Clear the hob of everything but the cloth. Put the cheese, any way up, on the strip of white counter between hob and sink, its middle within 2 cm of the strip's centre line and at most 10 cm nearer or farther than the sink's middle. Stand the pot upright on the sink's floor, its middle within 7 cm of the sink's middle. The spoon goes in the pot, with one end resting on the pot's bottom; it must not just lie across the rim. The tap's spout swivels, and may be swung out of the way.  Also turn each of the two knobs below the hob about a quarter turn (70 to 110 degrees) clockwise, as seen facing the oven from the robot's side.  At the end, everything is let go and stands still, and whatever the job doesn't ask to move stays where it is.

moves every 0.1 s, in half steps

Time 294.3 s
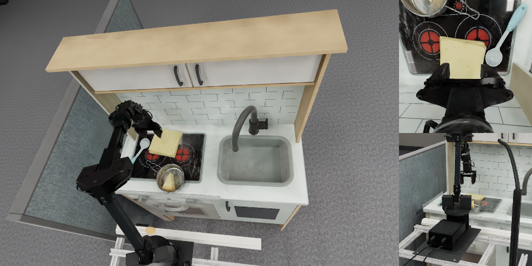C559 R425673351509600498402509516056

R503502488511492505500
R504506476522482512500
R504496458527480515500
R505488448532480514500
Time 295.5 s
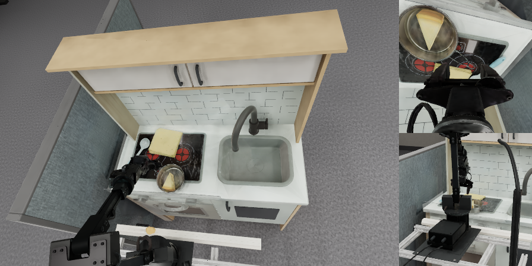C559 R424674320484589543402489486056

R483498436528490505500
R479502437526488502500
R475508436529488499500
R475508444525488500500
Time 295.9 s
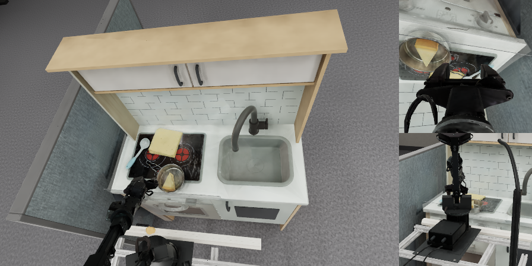C559 R421676307481580558402491480056

R472516446516490494500
R473524444516496487500
R476520455505492487500
R461528459496494476500
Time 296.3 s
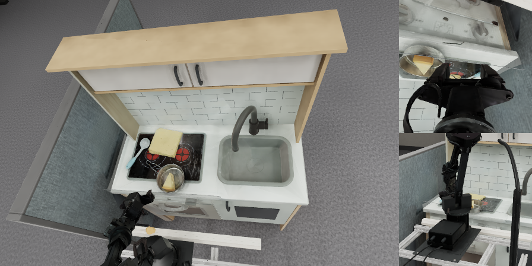C559 R419679300488575565401498483056

R453536466491504469500
R439554470487502462500
R436564476487504460500
R455550481491498471500
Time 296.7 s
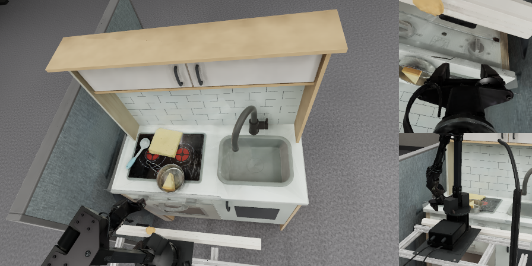C559 R410688296509580559402518490056

R467550494493504471500
R468556506496516468500
R479544503496508474500
R489538501496506474500
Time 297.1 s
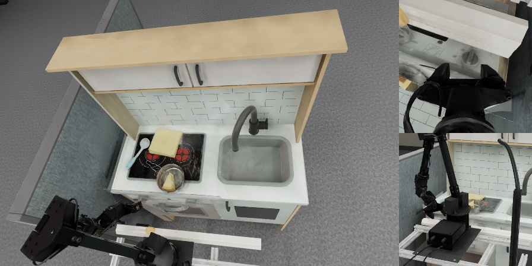C559 R405696297527579555406533499056

R487542509496514468500
R488548514493516463500
R499546514493516461500
R508536516492514465500
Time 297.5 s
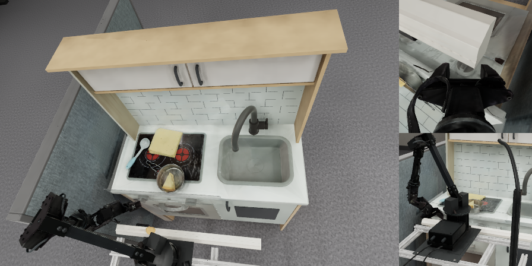C559 R403703299550572548416554506056

R517530516493512469500
R518522517496510474500
R512514509496506484500
R509512506499502489500
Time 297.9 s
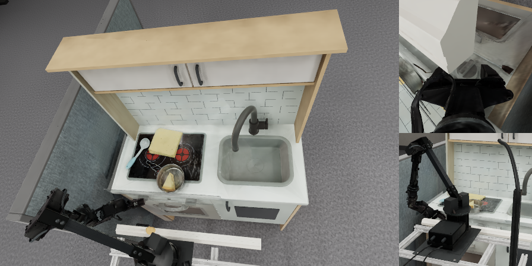C559 R406706302562566544425565509056

R508510508499498487500
R510512509499498487500
R510512509499498487500
R506508508500498490500
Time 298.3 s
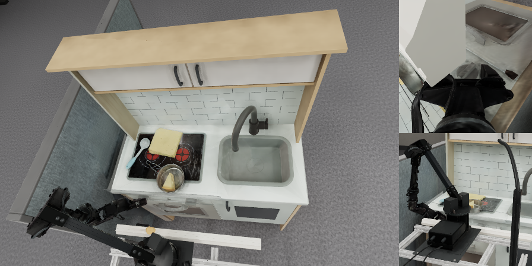C559 R408708302566562542429570510056

R506506508500498492500
R506508508498496491500
R504506507500496494500
R503502505499496496500
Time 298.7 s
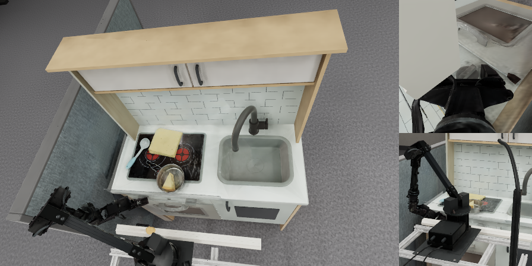C559 R409709303568560542431572509056

hold
R499500504
R499502504
hold
hold
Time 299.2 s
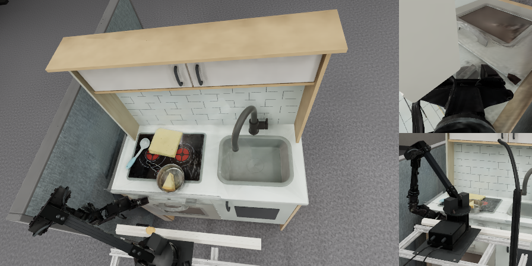C559 R409709303568559543432573508056

hold
hold
hold
R496500499
R492498498
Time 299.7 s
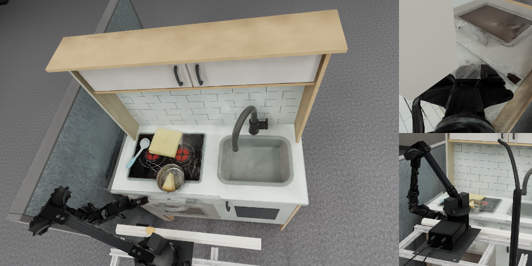C559 R409709304568559543432573508056

R495500497500500500460
R497500495502502500460
R499500498500502500460
R499500498500500500460
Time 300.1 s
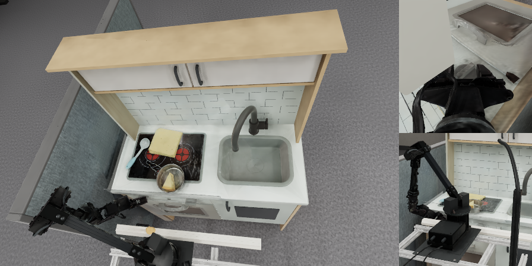C559 R408709304568559544432573508041

R500498498502502500460
R500500498500502500460
R503500497502500515490
R507498496504500532490
R505500495502502540490
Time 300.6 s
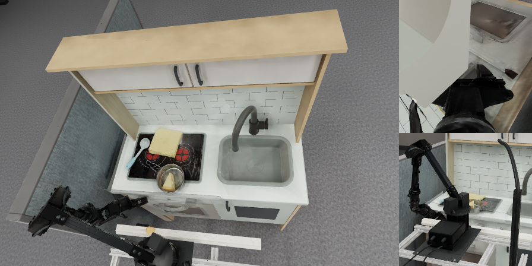C559 R408709304560565546424564509042

R503500497501502537490
R503500497501502537490
R503498495502502540490
R503498495502502540490
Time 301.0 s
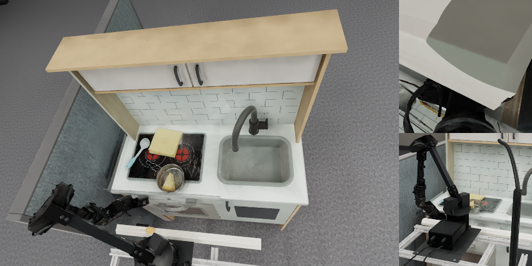C559 R408710304540578548409541510041

R503500495501502537490
R503500495501502537490
R503500495501502537490
R503498495501502539490
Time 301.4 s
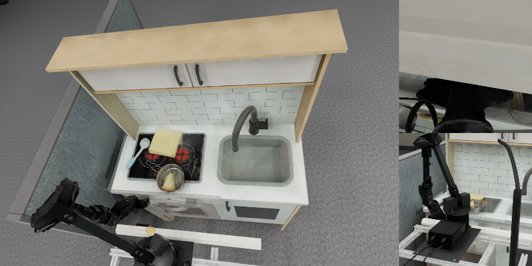C559 R407710304517584551402514511041

R505498495499502537490
R507500496499502537490
R507502496501502537490
R510502494500502535490
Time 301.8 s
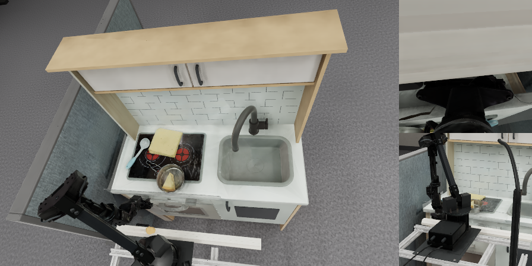C559 R406710304493584553402485511041

R508502494500504533490
R507500496500504533490
R508502494500502535490
R510502494500502535490
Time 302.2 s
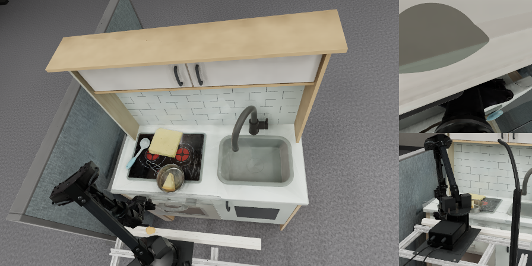C559 R406710304471578556409459511041

R510502494500502533490
R508502494500502535490
R508502494500502535490
R510504494497504520490
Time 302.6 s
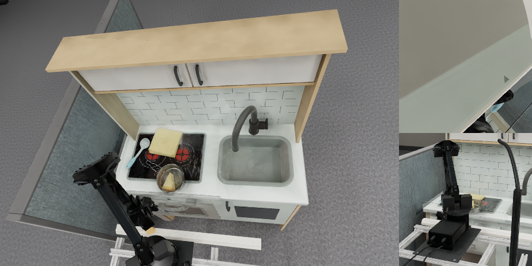C559 R405710304453567558422438509041

R510504494497504505490
R503500495
R503500495
R503500495
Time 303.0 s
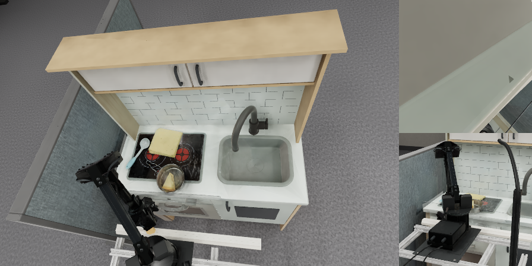C559 R405710304452566558423436509041

R503500495
R503500497
R503500497
R503500497
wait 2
R502500499499500498515
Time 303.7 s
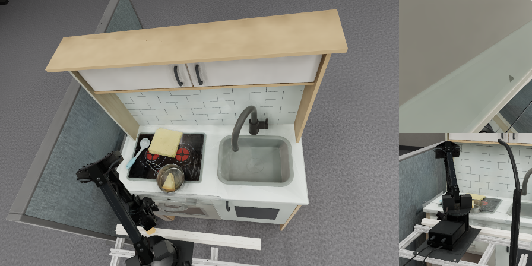C559 R405710304452566558424436509042

R503500497499500498515
R503500497498500500513
R497502503
R497500503
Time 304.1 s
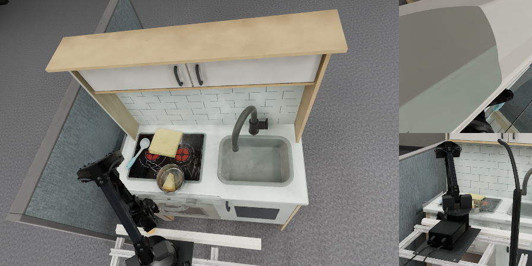C559 R407710303453567557423437511055

R497500503
hold
R498498500499500487500
R499496498498500475500
R496492493499498469500
R495490488500496467500
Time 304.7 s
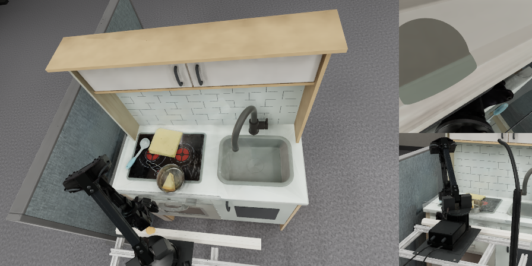C559 R408710303466576556413452513055

R503470478502492467500
R514452468505490470500
R533456473506496468500
R548470481502500466500
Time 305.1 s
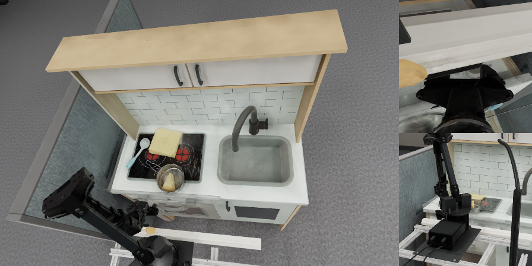C559 R412704298482581556404472510055

R562492493496508466500
R570506499494512468500
R549508500495512478500
R550510504495516478500
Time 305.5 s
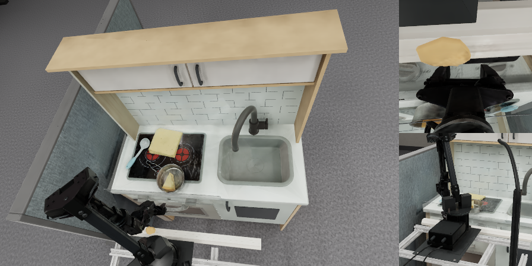C559 R424703297502584555401495512055

R564514508492514467500
R575510504491518463500
R574504500491518463500
R564498491491514463500
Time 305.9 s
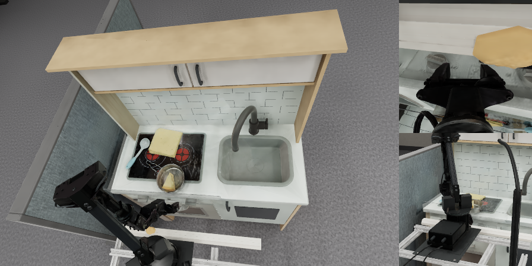C559 R437704298529582549404523518055

R555496485491510463500
R549500485491502463500
R548504489491498463500
R531506491493502478500
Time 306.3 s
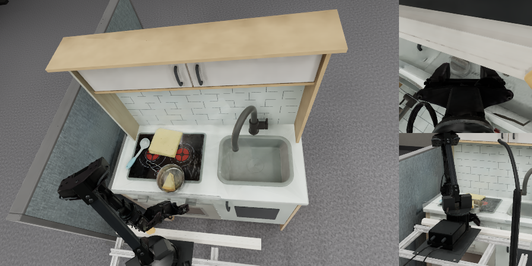C559 R446704296547577544412545516055

R525514500495498480500
R522516510495492478500
R523520506493494478500
R518512502495498486500
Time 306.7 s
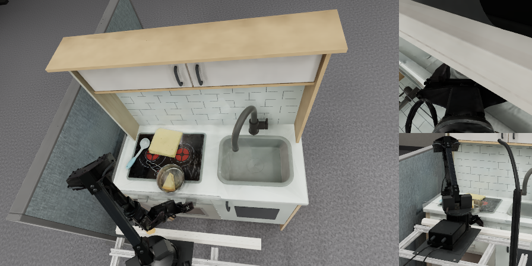C559 R450706297555571544418557510055

R514512501497500489500
R514510503501500488500
R514510503501500488500
R516510502499502487500
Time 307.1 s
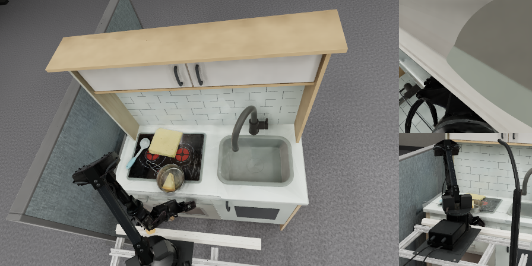C559 R452708298559567545423563508055

R512508501500502492500
R511506499500504492500
R510506500500504492500
R508504502501502494500
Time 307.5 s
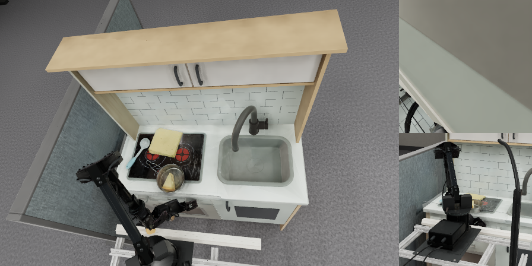C559 R453710299562564545426566508055

R506502500
R505500497
R505500497
hold
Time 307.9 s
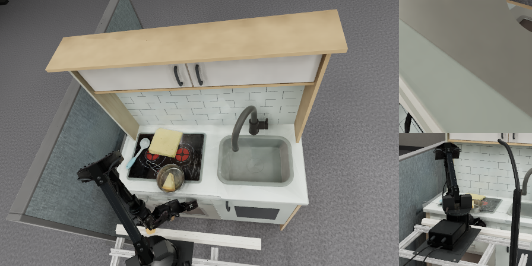C559 R453710299563564545426567508055

hold
hold
hold
hold
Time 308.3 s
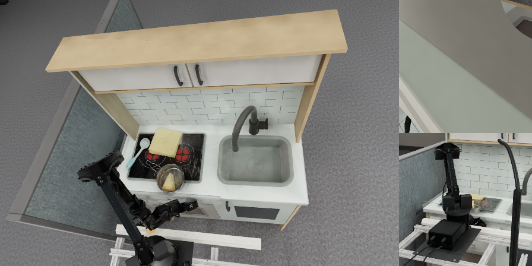C559 R454710299563564545426567508055

R500498500500502500460
R500500500498500500460
R500500502500500500460
R502498500500502500460
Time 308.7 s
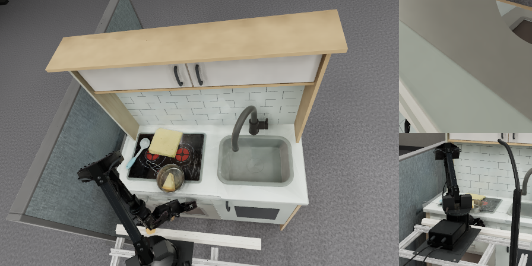C559 R454710299563564544426567508041

R502498500500500500460
R502498499500500500460
R499498498502500515490
R497496497502500532490
R501496496503502538490
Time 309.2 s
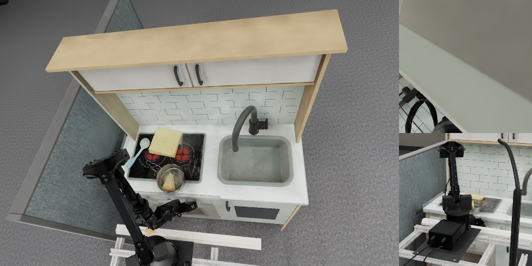C559 R453710299555571545419557509041

R501496496503504538490
R501496494503504538490
R501498494504502540490
R501498494504504540490
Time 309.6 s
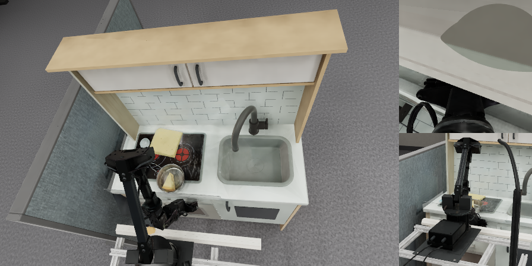C559 R453710299533581547406533510041

R501498494503506538490
R504498499503504538490
R507498506504504540490
R507496504502506523490
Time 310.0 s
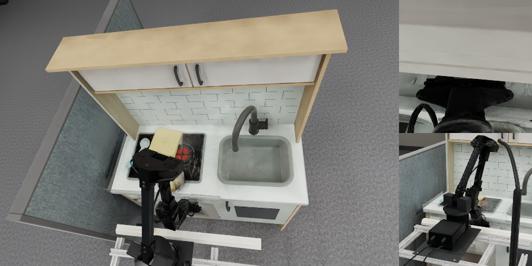C559 R452711299512586549401508511041

R506496501502506523490
R498498501504500534490
R504498501505504538490
R504498499505504538490
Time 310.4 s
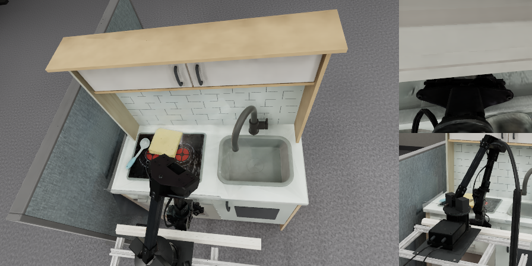C559 R452711299495586550401488511041

R502500499505504538490
R501502496503504538490
R499500496503504538490
R500498498505504538490
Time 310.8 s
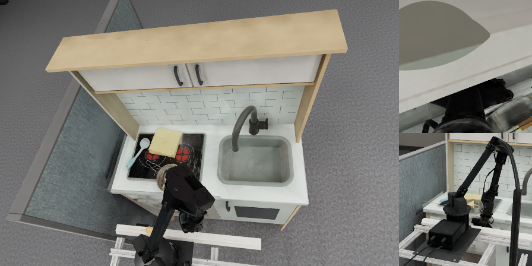C559 R451711299473580553408462510041

R498498500504502540490
R500498502505502538490
R500498502505502538490
R500498502504502540490
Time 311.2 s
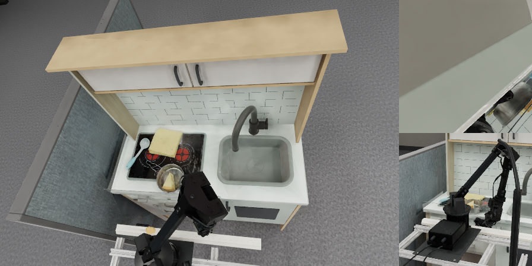C559 R451710299451567555423436508041

R500498502502502525490
R500498502502502509490
hold
hold
R500498502500500502515
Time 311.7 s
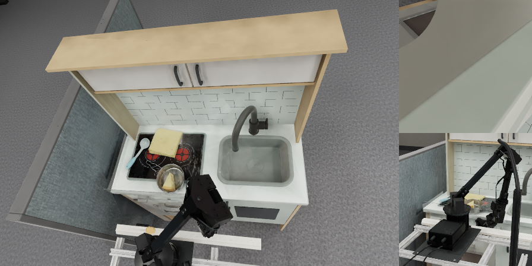C559 R451710299446563556428432508041

R498498501500500502515
R500498502500500502513
hold
hold
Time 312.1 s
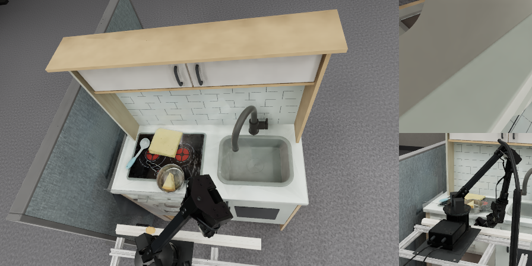C559 R451710299446562557429430509055

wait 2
R496500493499500487500
R495498488498500477500
R495496486496500468500
R499494487495500462500
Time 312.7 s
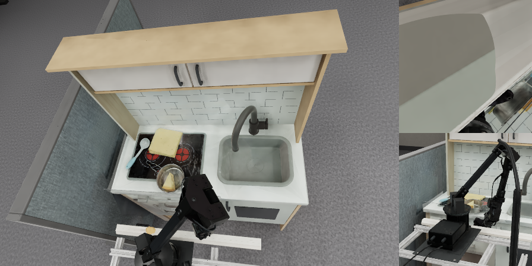C559 R451710297459571557418444511055

R493498478483502467500
R485502469474502473500
R481498468469502476500
R480492472468504478500
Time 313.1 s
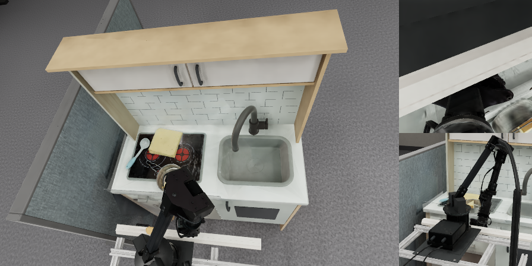C559 R450710292475585546411461524055

R479476486473502475500
R476462496476498473500
R476444506483492467500
R476432515491486461500
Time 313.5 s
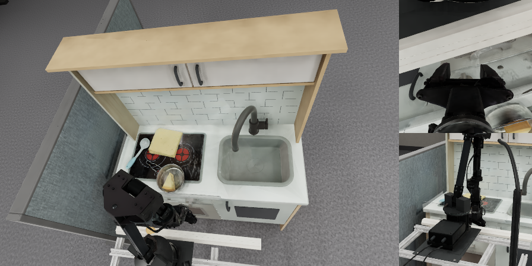C559 R448703289497597525407488535055

R473420516503480464500
R471412516512476468500
R477416517523472475485
R483422518527470482485
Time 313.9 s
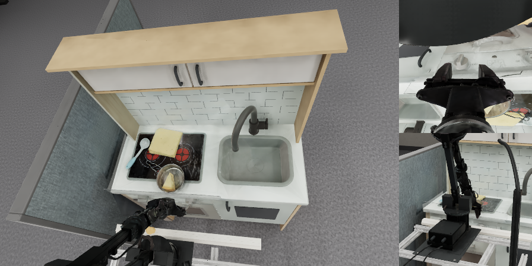C559 R445688291514594530403507523045

R488434530523474489491
R489442545522478493500
R490460549509488498500
R489478543493494504500
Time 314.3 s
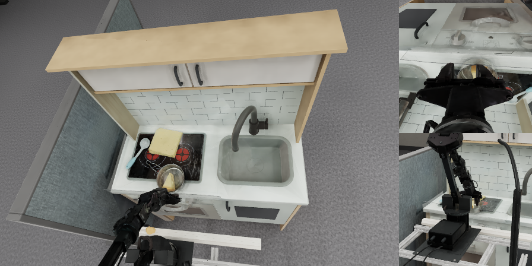C559 R443678299514590541401509512040

R487486542482498508500
R486492538474504512500
R490498522484504508500
R491506520484504506500
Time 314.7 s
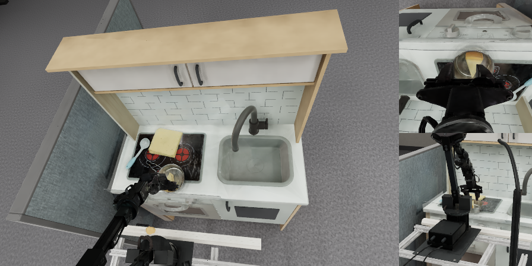C559 R442676306509595530401505513040

R490508522477504509500
R490508524479504509500
R493508513486502505500
R496510509488500505500
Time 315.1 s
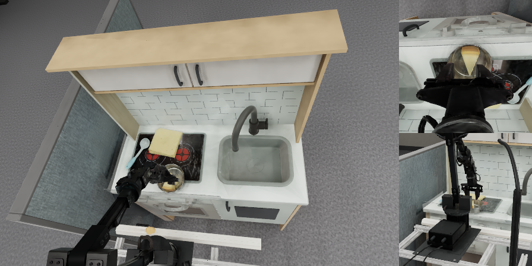C559 R441676310506598521401502516040

R496510509488500505500
R498510510489502503500
R496512509489502503500
R496512509488502505500
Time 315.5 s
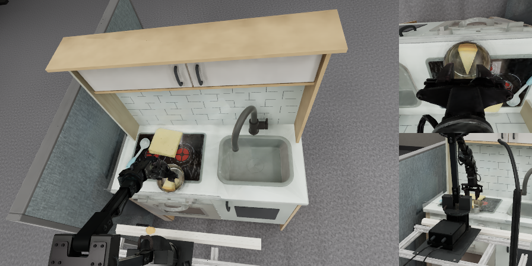C559 R440678312503599514401500516040

R496512509488502505500
R497508505493500502500
R498504500
hold
